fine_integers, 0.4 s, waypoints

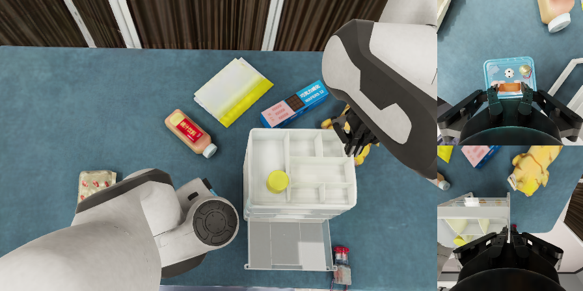R 445 -267 241, -35 -2 -94, 7 -100 0, 5. L 302 35 34, 14 12 -98, 63 -78 -1, 53. Camera 184 -22 852, 37 4 -93, 9 -100 -1
44469,-26724,24143,30810,1064,-5550,497,30194,3480,3426,-28881,-10139,-2712,5267

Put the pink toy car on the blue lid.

44454,-26747,24155,30791,1084,-5692,0,30152,3404,3423,-28946,-10240,-2733,6632
